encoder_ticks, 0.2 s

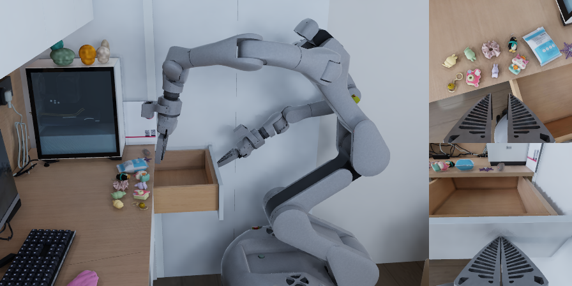R joints -113 1 3 -142 1 -25 3, 328 -243 -59, 81 0 -58, -1 -100 -1, 0. L joints -60 28 119 -76 -158 55 46, 591 105 123, 20 -5 -98, -27 -96 -1, 32. Camera 561 1720 768, -10 -93 -34, -99 11 0
767,2064,2079,433,2054,1767,2081,0,1364,2371,3403,1186,250,2671,2567,32

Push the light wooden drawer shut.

850,2060,2077,440,2050,1697,2077,0,1348,2363,3428,1185,246,2665,2548,34
